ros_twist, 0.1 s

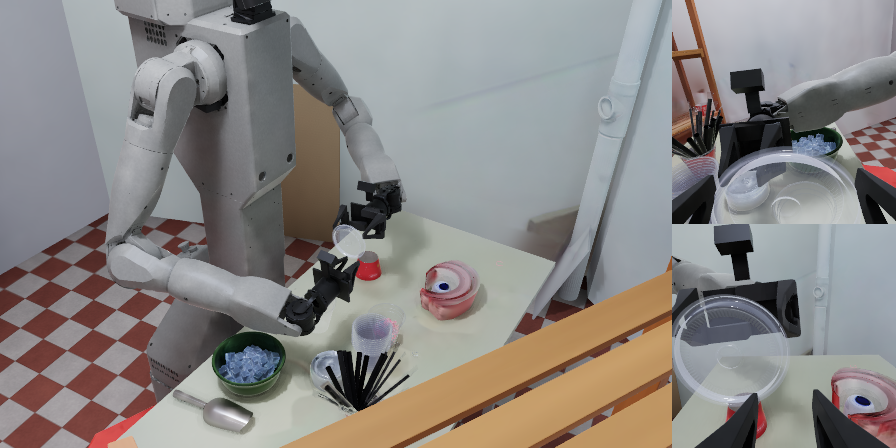R 424 -81 201, 2 99 14, 100 -2 0, 34. L 377 -9 240, -1 -100 7, -99 0 -11, 88. Camera 1080 -1144 1175, -45 69 -56, 84 55 0

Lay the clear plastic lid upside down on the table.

right_twist: {linear: {x: -0.007, y: 0.023, z: 0.004}, angular: {x: 0.00, y: 0.00, z: 0.00}}
right_gripper: {position: 0.034}
left_twist: {linear: {x: 0.006, y: 0.012, z: -0.006}, angular: {x: 0.00, y: 0.00, z: 0.00}}
left_gripper: {position: 0.081}
